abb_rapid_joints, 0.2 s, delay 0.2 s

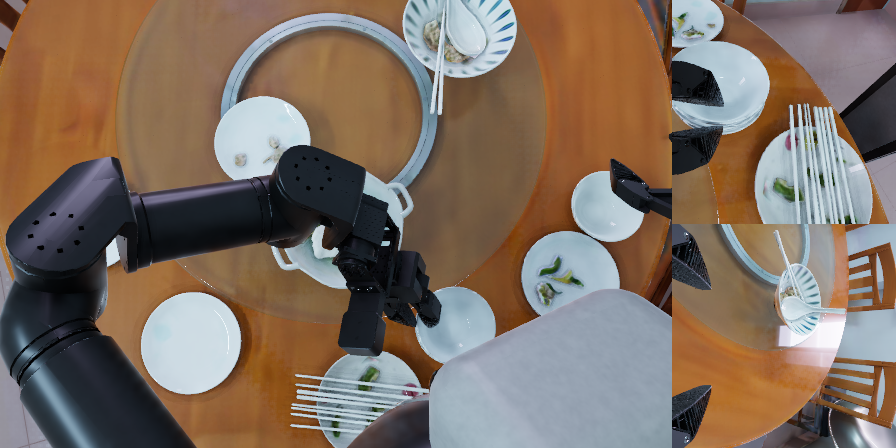R joints 18 -7 -29 -152 18 70 61, 377 -343 215, 79 21 -58, 26 -97 0, 92. L joints 96 144 66 -110 -12 -34 -46, 176 -9 113, -46 -33 -83, 18 88 -45, 19. Camera 169 123 1002, 19 -3 -98, -14 -99 0
T_ROB_R: MoveAbsJ [18.4,-6.5,-28.5,-152.3,18.1,69.5,60.5], vmax, fine, tool0;
T_ROB_R: g_MoveTo 92.4;
T_ROB_L: MoveAbsJ [95.7,144.4,65.9,-110.5,-12.0,-33.6,-45.7], vmax, fine, tool0;
T_ROB_L: g_MoveTo 19.2;

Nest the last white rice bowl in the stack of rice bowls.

T_ROB_L: MoveAbsJ [92.9,142.4,66.9,-113.8,-8.6,-33.3,-47.7], vmax, fine, tool0;
T_ROB_L: g_MoveTo 69.0;
